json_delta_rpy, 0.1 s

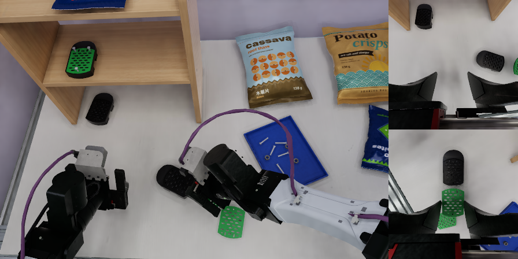R 223 26 63, 28 62 -73, 90 -44 -2, 60. L 234 269 88, 81 -9 -58, -11 -99 0, 82. Camera -14 -12 852, 46 9 -88, 4 -100 -8

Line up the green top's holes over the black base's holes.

{"right": {"position": {"x": 7.7, "y": 13.4, "z": 0.0}, "rotation": {"roll": 0.3, "pitch": -0.5, "yaw": 0.0}, "grip": 0.22}}
